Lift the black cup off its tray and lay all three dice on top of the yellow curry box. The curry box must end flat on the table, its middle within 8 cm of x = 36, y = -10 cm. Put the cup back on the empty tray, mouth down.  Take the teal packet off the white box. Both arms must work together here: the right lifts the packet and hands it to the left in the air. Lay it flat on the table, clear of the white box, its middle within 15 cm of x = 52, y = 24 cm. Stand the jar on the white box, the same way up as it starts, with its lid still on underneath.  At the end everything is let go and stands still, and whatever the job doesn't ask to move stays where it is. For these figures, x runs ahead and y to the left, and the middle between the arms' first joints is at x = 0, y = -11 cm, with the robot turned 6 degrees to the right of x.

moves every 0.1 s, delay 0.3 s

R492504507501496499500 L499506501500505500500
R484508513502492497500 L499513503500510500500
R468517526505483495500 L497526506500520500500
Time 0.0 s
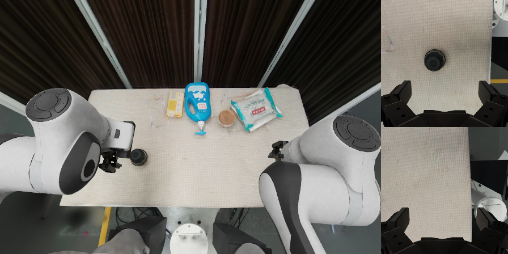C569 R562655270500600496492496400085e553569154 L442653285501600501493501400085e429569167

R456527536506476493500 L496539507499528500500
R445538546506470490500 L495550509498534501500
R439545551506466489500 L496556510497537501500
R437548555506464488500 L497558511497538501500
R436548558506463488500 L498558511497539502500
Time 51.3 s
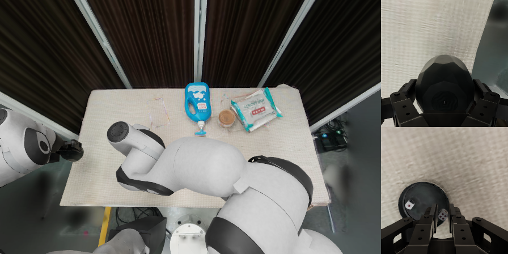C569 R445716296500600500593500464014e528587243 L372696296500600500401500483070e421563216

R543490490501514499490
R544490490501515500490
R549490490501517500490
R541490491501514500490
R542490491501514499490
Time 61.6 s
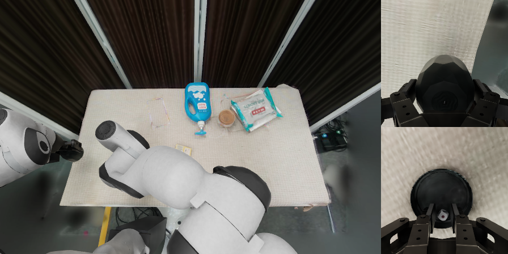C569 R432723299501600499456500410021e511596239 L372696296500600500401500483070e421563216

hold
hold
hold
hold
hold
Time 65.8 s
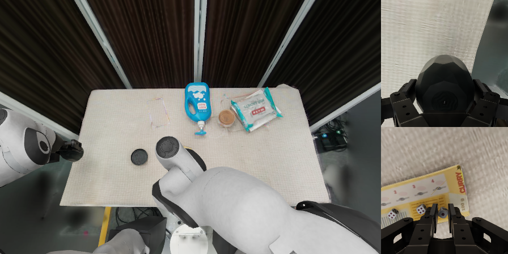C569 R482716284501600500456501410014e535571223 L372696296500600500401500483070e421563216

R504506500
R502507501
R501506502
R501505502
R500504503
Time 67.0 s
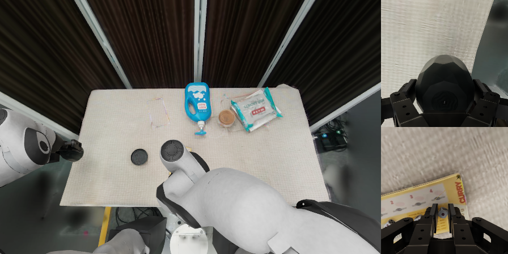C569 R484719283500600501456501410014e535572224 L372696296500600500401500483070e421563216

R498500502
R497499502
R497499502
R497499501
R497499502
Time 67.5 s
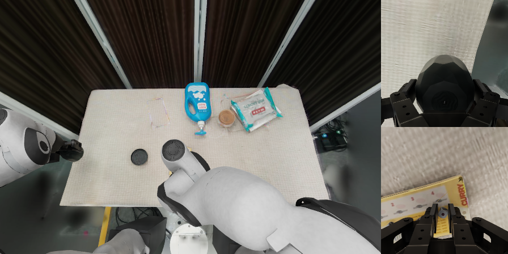C569 R485720283500600500457500410014e535572225 L372696296500600500401500483070e421563216

R497499502
R497499502
R497499502
R497499502
R497499501
R497500501
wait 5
R499500499499500500514
R499499499499500500514
R500499499499500500514
R500499499500500500506
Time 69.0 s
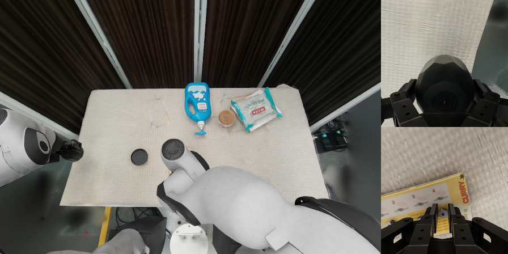C569 R484720284500600500456500410014e535572225 L372696296500600500401500483070e421563216

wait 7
R502489498
R503479497
R503462498
R503446498
R514437503499504502500 L511501500
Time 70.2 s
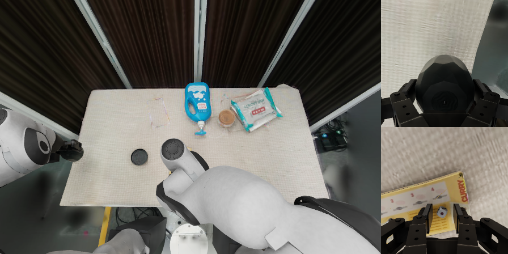C569 R484720284499600500457500410028e535572224 L372696296500600500401500483070e421563216

R526436507499507505500 L522503500501500500490
R553453516497514511500 L541505500502499500490
R575472522496520515500 L555507499504499500490
R593488525495524518500 L566508499504500500490
R600497525495526519500 L571507498505500500490
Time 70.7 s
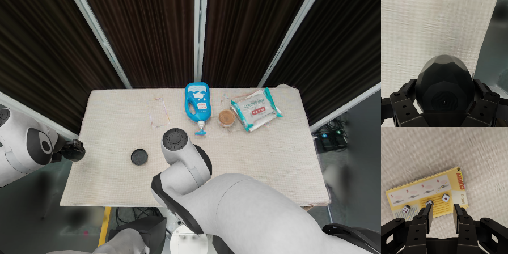C569 R485704286495600498452496412028e541567216 L375696297500600500401500483070e421562215

R596498525495526520516 L571507498505500500490
R590497525494526521516 L570507498505500500490
R585495526494526521514 L569508497505500499490
R582495531494526522500 L568508498504500499490
R580497536493526523500 L568508498504499500490
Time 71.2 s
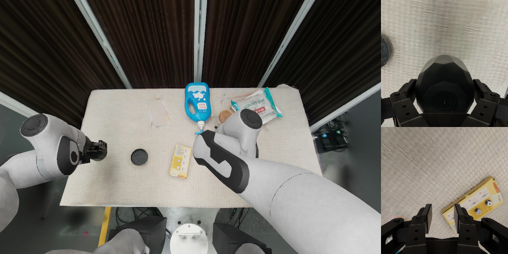C569 R519700299469595498430476433036e551565213 L399699297500600505401501483070e423562209

R581501540493526523500 L568509498504499500490
R582504542493526523500 L561511499504499500490
R583507544493526523500 L552514498503500500490
R583507544493525523500 L533521499
R584506545493525523500 L518529500
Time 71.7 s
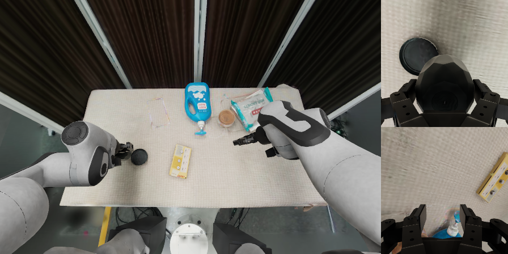C569 R553697309444582508422450463044e561567220 L425702297500599510401502483070e426561208

R585505545493525523500 L507534501
R585504545492526524500 L502537502
R585503545491526524500 L500535502
R585502545491526524500 L499531503
R576506541492523523500 L498523504
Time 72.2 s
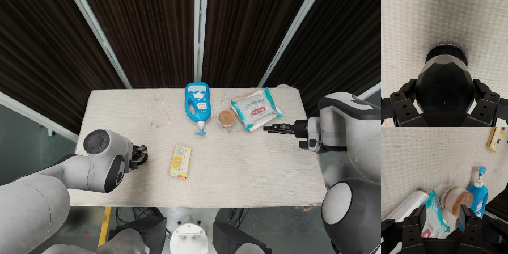C569 R587698323428564526432427493044e577579236 L437707296502599514401504483070e429561212

R567509537492521521500 L498516505
R546516529494514515500 L499511506
R529522523495508510500 L499508507
R512526517496503507500 L499508507
R504527513497501505500 L499508507
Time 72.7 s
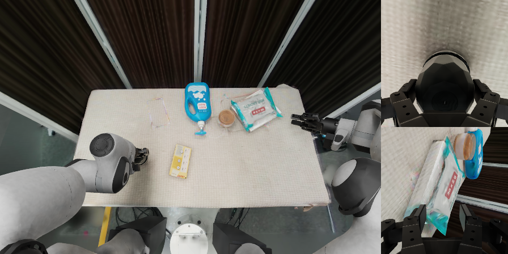C569 R618701336425546547457412518044e594596245 L437713295501599513402504482070e432563220

R500526510497500504500 L499508506
R500524508498500503500 L499508506
R501514507 L499508506
R502505506 L499508506
R502498506 L499508506
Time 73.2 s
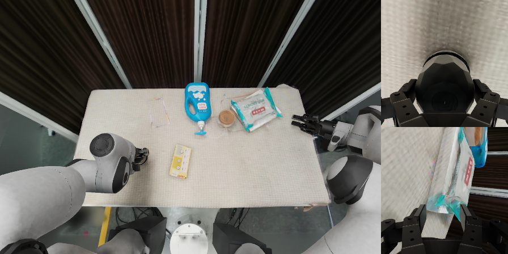C569 R623713339425543550463410522044e601607249 L437713295501599513402504482070e432563221

R502494506 L499508506
R501493505 L498508505
R500494505 L498506504
R500494504 L498503502
R500494504
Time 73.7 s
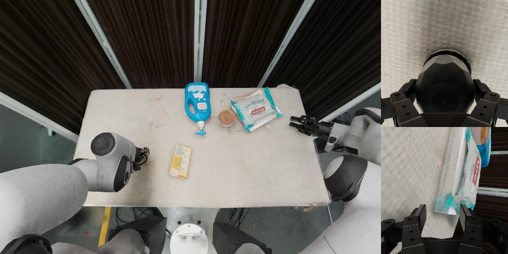C569 R623717340424542550464409523044e602611250 L437714296501599513402503483070e433563222

R500494504
R500494504 L500498499
R500494504 L500498499
R500495503 L500498499
R499496502 L500498499
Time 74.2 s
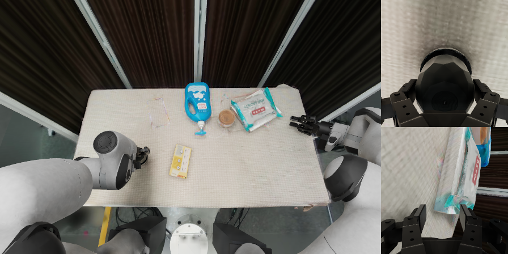C569 R623717340424542550464409523044e602611250 L437716297500599512401502483070e434564225

R499498501 L500498499
L500498499
L500498499
L500498499
L501498499
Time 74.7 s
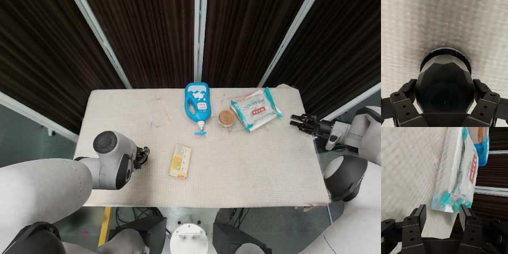C569 R623715341424542550465409523044e602611250 L437716297500599512401502483070e434564225

L501498499
L501498499
L501498499
L501498499
L501498499
L501498499
L501498499
R495504504 L501500499
R491508507 L501501498
R487510511 L500503498
R485512514 L500505497
R486511515 L500505495
R488509514 L501506493
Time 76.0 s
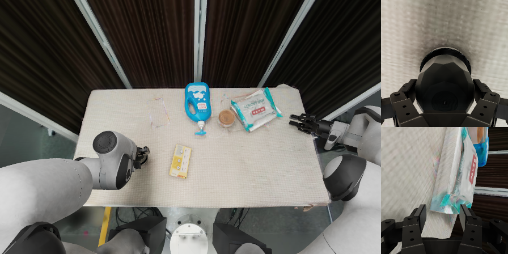C569 R622716342424542549465409523044e601611251 L436716297500599512402502483070e434564225

R490506513 L501506492
R491503512 L501507492
R492502511 L501508493
R493502510 L501508494
R494502509 L501508495
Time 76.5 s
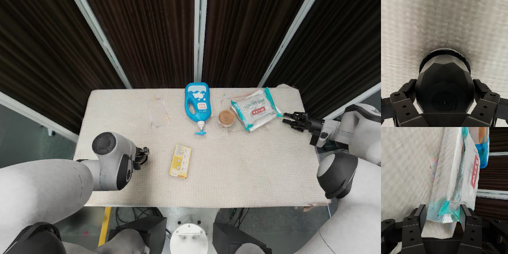C569 R615718346423541549466409523044e599613253 L436716297501599512402503483070e434564225

R497502507 L501509495
R499502505 L500510496498500501490
R501501503 L500511497496500501490
R502501503 L499512498494500501490
R502501503 L499512499492500501490
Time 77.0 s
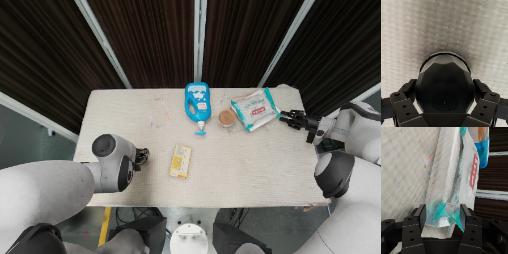C569 R612719348423541548466409523044e598613253 L437716296501599513402503483070e434564225

R502501503 L500512501490501501490
R502501503 L499512504490501502490
R502501503 L499512505490500502490
R501501502 L498511504492500502490
L497511503494500502490
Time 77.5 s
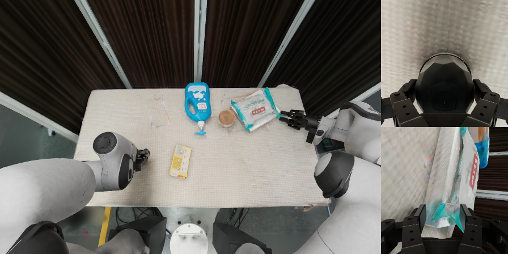C569 R612719348423541549466409523044e598613254 L437717295502600508402503483070e435564226

L497510501495500502490
L497509500496500502490
L498508500496500502490
L498508501497500502490
R499498499 L498508501497500502490
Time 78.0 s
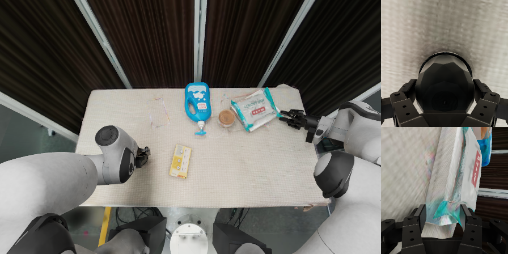C569 R613719349424542549465409523044e598613254 L437718296501600503402502483070e436565228

R499498499 L498508501497500502490
R500498499 L498508501497500502490
R500498499 L498508501497500502490
R500498499 L498507501497500501490
R500498499 L498506501
R500498499 L498503501
R500498499
R500498499 L499501499
R500498499 L499501499
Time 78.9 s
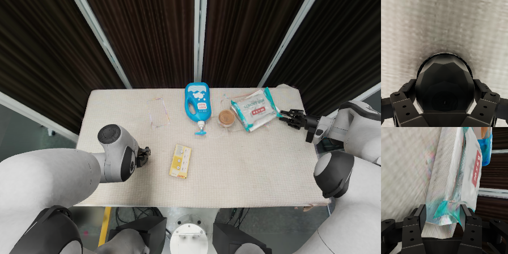C569 R613719349424542549465409523044e598613254 L437720296500600501401500484070e436566230

R500498499 L499501499
R500498498 L499501499
R499499498 L499501499
R499499498
R499500498
R498500498
R499500498
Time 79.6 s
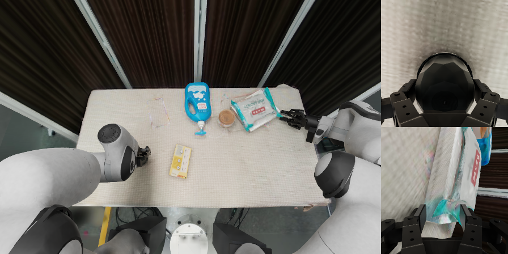C569 R613719349424542550465409523044e598613253 L437720296500600501401500483070e436566230

R499500498
R499500498
R499500498500500500460 L499501499499500501516
R498500498500500500460 L499501499499500501516
R498500498500500500460 L499501499500500500516
R499500498500500500474 L499501499500501500512
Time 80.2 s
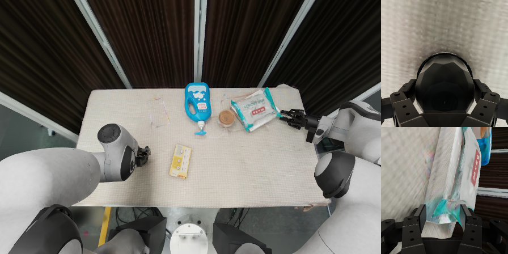C569 R613719349424542550465409523043e598613253 L437720296500600500401500483070e436566231

R498500498500500500485
R498501498499500500486 L500498502
R498501498499500500486 L501497503
R498501498 L501496504
R498501498 L501496504
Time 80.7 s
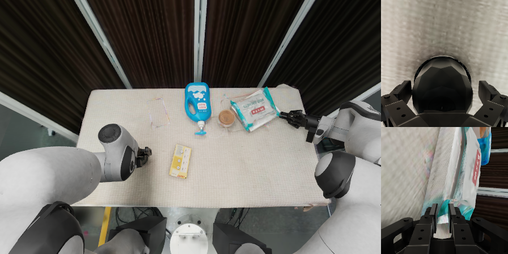C569 R613719349424542550465409523014e598613253 L436721295500600499402500482085e436566231

R498501498 L501496504
R499501498 L501496503
R498493498502500503490 L501487503
R498484498505500506490 L501477502
R499475499507500510490 L501464501
R499467499509499512490 L501451500
R500454498509499512490 L501435499
R501445498509499511489 L502423498503499498500
R499436499509499510491 L503426499502493497475
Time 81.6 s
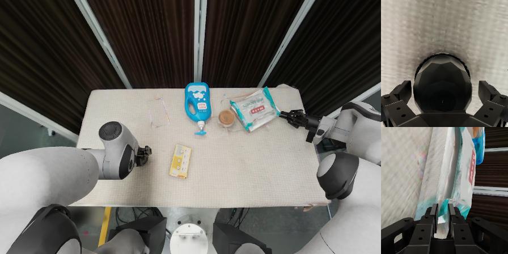C569 R612716349423537551470407522012e599612252 L436719296498600498401498483085e435565228

R496430498508499511493 L504435500501488496475
R481432496506499511494 L506453501497476494476
R467437493503499511494 L508469503494466493491
R447454490499499509494 L511480506491458491500
R432467487496499507494 L512486509490454491500
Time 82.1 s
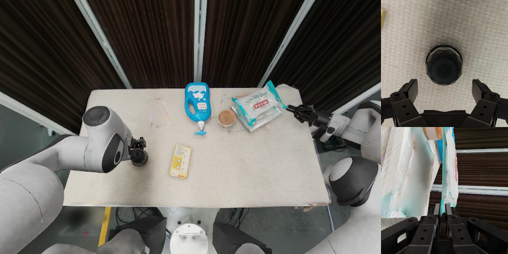C569 R612697350419522554481403512006e601606248 L436697298501600496403500475065e428561209

R423480486494500506494 L512488512488453490500
R420487487493501504494 L511490514486453490500
R420489486493501504494 L510490516484453490500
R423489486493501503494 L509490517484453490500
R426488486493501503494 L508490517483453489500
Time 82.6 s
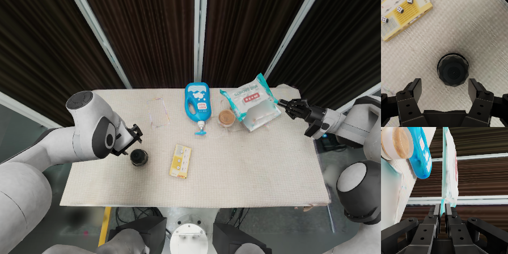C569 R592683348416516552491401514006e593593243 L440689300515598489431503427060e428561208

R428487487493501503494 L508489517483453488500
R429486488493500503494 L508488516482454488500
R429486489493500503494 L509487516482454487500
R429486491493500504494 L509486517481455487500
R429486492493501504494 L509486517481455486500
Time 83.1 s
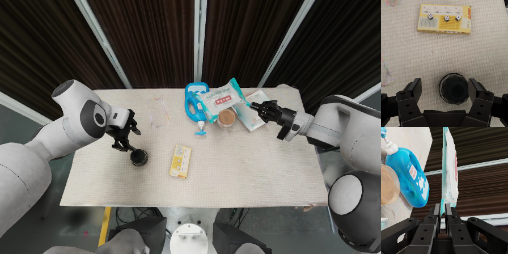C569 R561681343415517549494403524006e581582239 L443686305537592484487489402060e429562215

R430486492493501504494 L509485517480456484500
R432486493494501503494 L509485517479457483500
R446486495495500503494 L509485517478458482500
R459486497497500502494 L508485517478458481500
R480488501 L508485517478459480500
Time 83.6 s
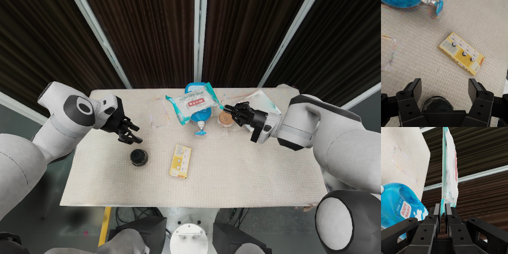C569 R532679339414519547498406534006e570576234 L447682311559580491539462416060e428563220

R495489505 L508485517478460478500
R503490507501502502494 L508485515477461476500
R504491508501502502494 L508485513477462475500
R504491507502502502494 L508486511477463474500
R504491507502502502494 L507485511477463473500
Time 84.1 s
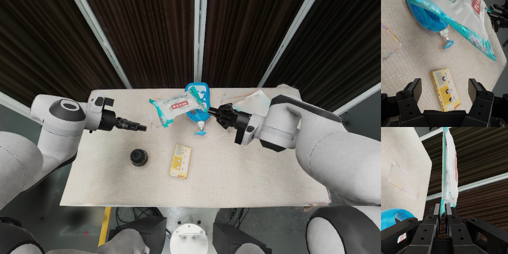C569 R518678336413521545498408539006e565573232 L450677318578563507560430461060e428563223

R503490507 L507484510478465471500
R503490507 L507484509479466469500
R503490507 L506485507481470471500
R503490507 L505487506484473473500
R503490507 L503489503488480479500
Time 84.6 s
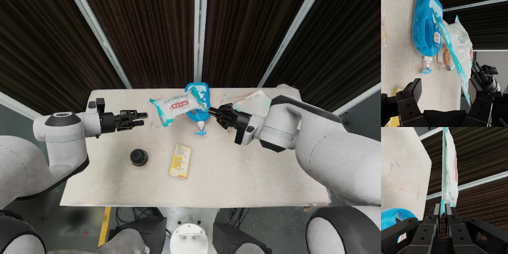C569 R518678336413521545498408539006e565573232 L453673325586540532539409512060e427564224

R503491506 L503490501491484484500
R502493505 L502492498495490490500
R501495504 L503492497498494494500
R500497503 L503492495499497496500
R499499502 L504492495500498497500
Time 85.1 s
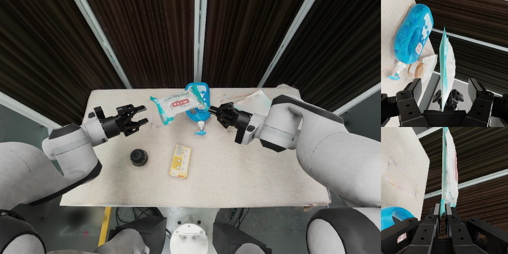C569 R519677337414520547499408538006e565573231 L454671329583524550506407536060e427564224

R499500502 L504492495501498498500
R499501502 L503493495
R499502502 L503493495
R499502502 L503493495
R499502502 L503493495
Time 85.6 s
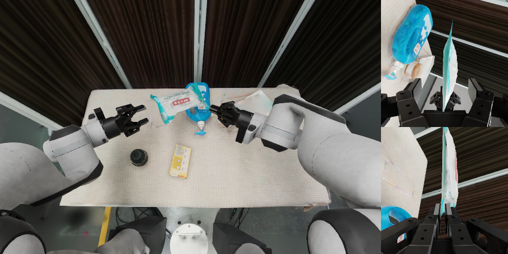C569 R519675337414519547500407538006e565572231 L454671329582523552502408538060e427564224

R499502502 L503493495
R499502501 L503493495
R499502501 L503493495
R499503501 L502493496
R499503501 L501495497
R499503501 L499498499
R499503501
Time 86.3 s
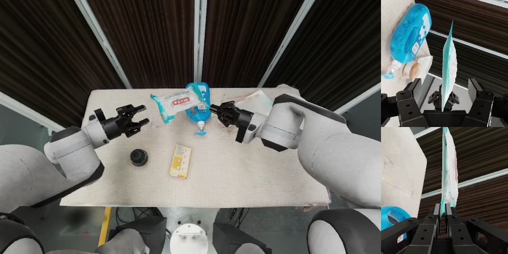C569 R519675337414519547500407537006e565572231 L455670328582522553500408538060e427563223

R499503501 L498503501
R499503501 L498503501
R499503501 L498504502
R499503501 L498503502
R500503501 L498503502
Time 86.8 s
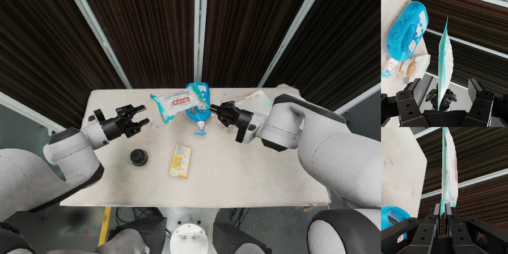C569 R519675337414519547500407537006e565572231 L455668327582521553499407537060e427563221

R500502501 L499503502
R500502501 L499503501
L499503502
L498503502
L498503502
L498503502
L507506507
L515508513
L524511517
L527514520
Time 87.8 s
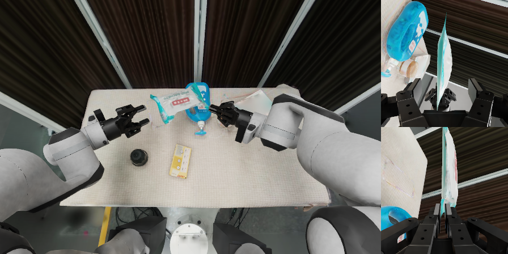C569 R519676338414519547500407538006e565573232 L455668327582521553499407537060e427563221

L525517521
L516517519498501502500
L512518519498501502500
L510518519498501502500
L510517519499501503500
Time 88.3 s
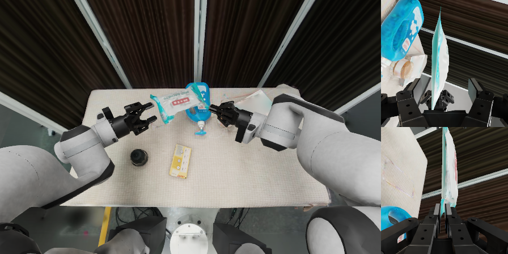C569 R519676338414519547500407537006e565573232 L463667330582519554498407536060e428563222

L509516518499501503500
L509516517499501503500
L509515517499501503500
L509516517
L510516517
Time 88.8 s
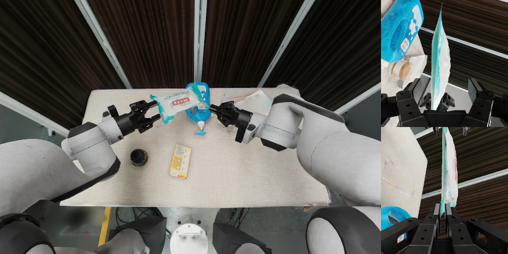C569 R519676338414519547500407537006e565573232 L467669333582519554498407536060e430564225

L507515516
L505515514
L503514513
L502514512499501502460
L502513512499501502460
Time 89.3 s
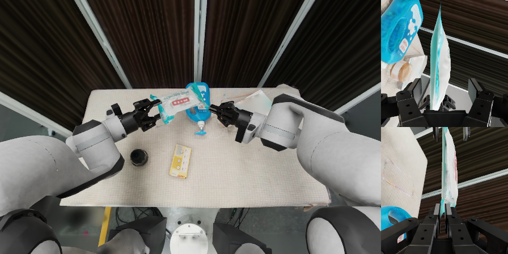C569 R519676338414519547500407537006e565573232 L470669335582520554498407536060e431564226

L502513512499501502460
L502513512499501502460
R500502499 L502512512499501502470
R500504497 L502508512499501501481
R499504496 L502505513499501500492
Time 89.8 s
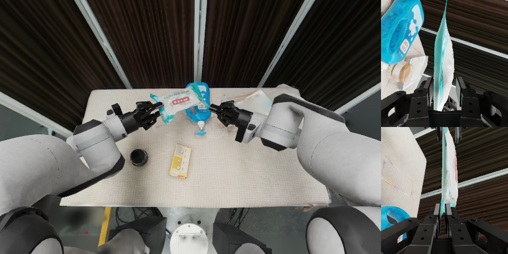C569 R519675338414518547501407537006e565573232 L470670335582520554499407537025e431564227

R498503496 L501504512500500500492
R498503496 L501504512500500500492
R498503496 L501504512
R498503496 L501504512
R498503496 L501504512
R498503496 L501504512
R497502496 L500503512
R497502496 L500503511
R496501496 L499502511
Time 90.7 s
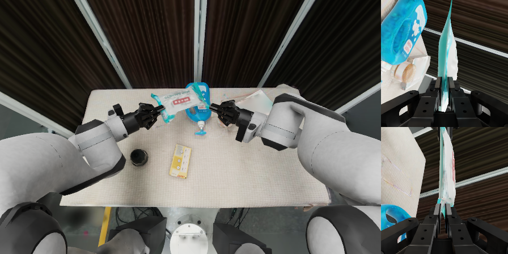C569 R519675339414518548501407537006e565573232 L470672335582521553500407537008e432565228

R496501496 L499502511
R496501496 L499502511
R496501496 L499502511
R496501496 L499502511
R496501496 L499502511
R496501496499498499534 L499501511
R496501496499498499534 L499501511
R496501496499498499534 L499501511
R498501497499499500520 L500503508
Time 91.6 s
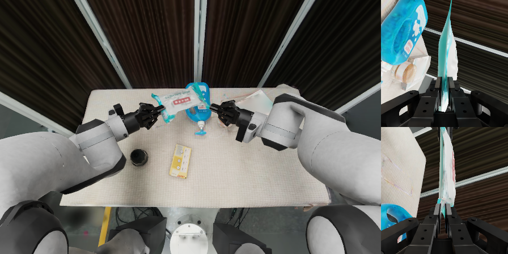C569 R520675339414518548501407537006e565573232 L470672335582522553500407537008e432565229

R501501498499499500507 L500504504
R502501498 L500504502
R502500498 L500503501
R502500499
R502500499
